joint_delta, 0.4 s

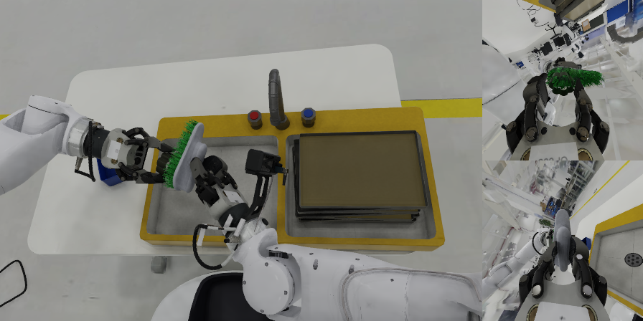R joints -45 -44 -12 -107 20 -9 -51, 412 -24 291, 82 57 4, 29 -36 -89, 23. L joints 35 -61 -14 -51 -67 41 -77, 421 51 272, -27 -93 -24, 84 -35 42, 48. Camera 145 -211 867, 42 17 -89, 4 -98 -17

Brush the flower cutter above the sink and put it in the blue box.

R515515508497512490518477 L500499502502502500497493
